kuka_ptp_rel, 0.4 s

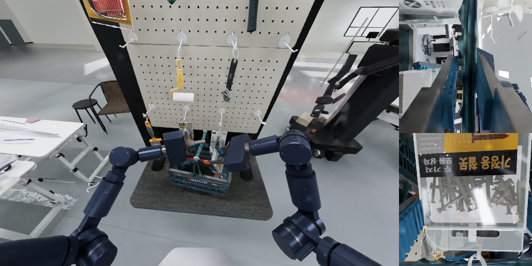R joints 138 -107 68 96 36 -98 -19, 523 -70 270, 29 73 -62, -93 36 -1, 61. L joints -107 -105 115 -99 -61 56 -35, 559 -16 321, 26 -97 2, -4 0 100, 12. Torso joints 546. Base. Head 0 40. Camera 147 -1 727, 77 0 -64, 0 -100 1

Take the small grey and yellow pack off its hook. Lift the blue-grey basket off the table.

R: PTP_REL {A1 3.22, A2 -2.25, A3 -5.92, A4 -14.39, A5 -1.15, A6 2.05, A7 -2.84}
R: GRIP(19.9)
L: GRIP(0.0)
